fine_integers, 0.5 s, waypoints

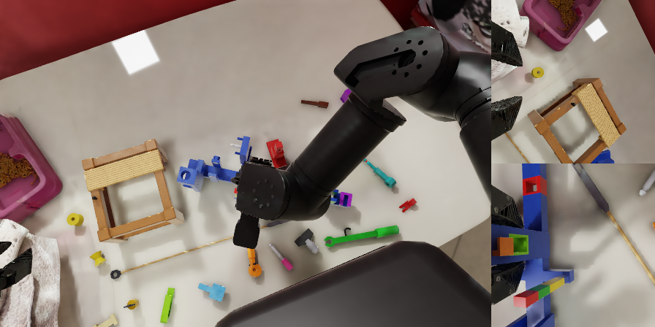R 328 -63 67, 22 -14 -96, 52 85 -1, 36. L 317 430 241, 41 -29 -86, -57 -82 0, 40. Camera 168 29 942, 23 -8 -97, -33 -94 0
32843,-6284,6656,7812,27786,-1171,3590,31676,42951,24079,27537,-8698,7450,4033

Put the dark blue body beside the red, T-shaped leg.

32595,-6071,4841,7780,27831,-1119,0,31686,42936,24064,27544,-8700,7457,4029
